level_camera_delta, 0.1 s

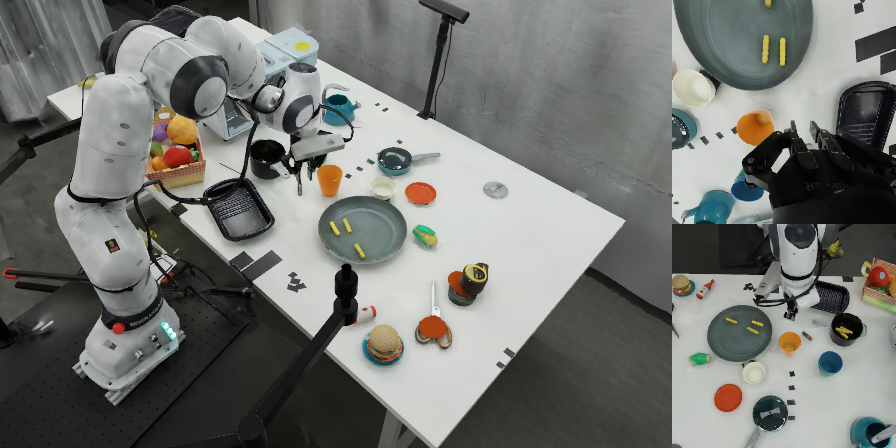R -91 996 1099, -4 100 -3, -91 -5 -42, 30. Camera 1110, 0 74 68, 100 0 0

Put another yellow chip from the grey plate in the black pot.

R523497469500498505499
